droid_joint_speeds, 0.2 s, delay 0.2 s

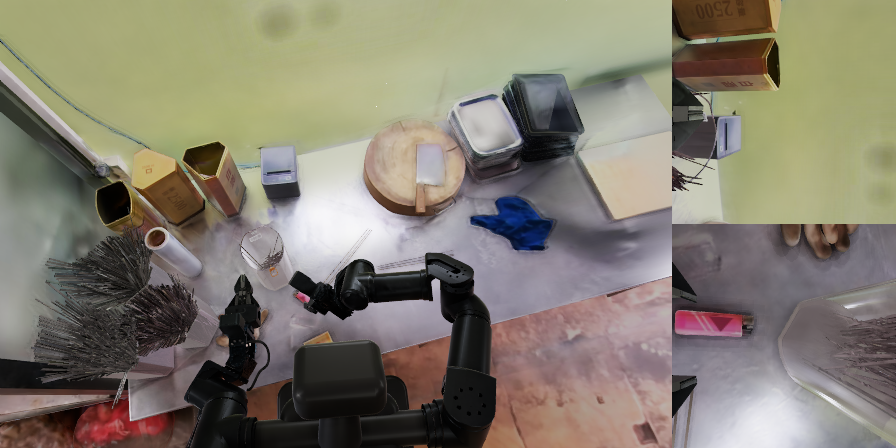R joints -63 -21 96 -100 -93 44 -42, 361 64 79, 32 34 -89, 81 -59 7, 55. L joints 44 28 3 -160 28 28 31, 355 229 337, 99 3 -14, 3 -100 0, 0. Camera 64 -11 1373, 39 -1 -92, -7 -100 -2

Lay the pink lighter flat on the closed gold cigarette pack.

[0.05, -0.01, -0.02, 0.00, 0.02, -0.08, 0.05, 0.48, 0.05, 0.00, 0.06, -0.04, 0.03, 0.00, -0.01, 1.00]
